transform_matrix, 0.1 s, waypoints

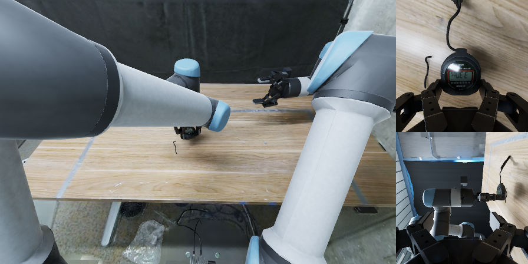R 625 -195 216, -17 98 0, 0 0 -100, 85. L 547 60 66, 0 0 -100, 40 -92 0, 56. Camera 29 22 621, 69 1 -72, 1 -100 -1
right matrix: 0.985 -0.004 -0.174 0.625 0.174 0.001 0.985 -0.195 -0.004 -1.000 0.001 0.216; gripper: 0.085
left matrix: 0.916 0.400 0.000 0.547 0.400 -0.916 0.002 0.060 0.001 -0.002 -1.000 0.066; gripper: 0.056

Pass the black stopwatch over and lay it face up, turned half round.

right matrix: 0.986 -0.002 -0.168 0.625 0.168 0.002 0.986 -0.195 -0.002 -1.000 0.002 0.216
left matrix: 0.917 0.399 -0.001 0.547 0.399 -0.917 0.000 0.058 -0.001 0.000 -1.000 0.018; gripper: 0.016
